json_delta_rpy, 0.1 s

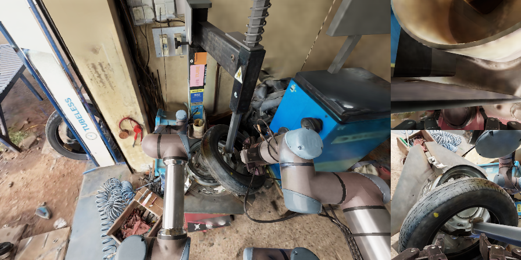R 327 -104 1054, 43 22 -87, 85 23 48, 52. L 928 229 583, 42 1 -91, -89 -19 -42, 51. Camera -72 74 1627, 69 4 -72, 6 -100 0

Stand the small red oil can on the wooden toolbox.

{"left": {"position": {"x": -3.8, "y": -0.3, "z": 8.7}, "grip": 0.12}}
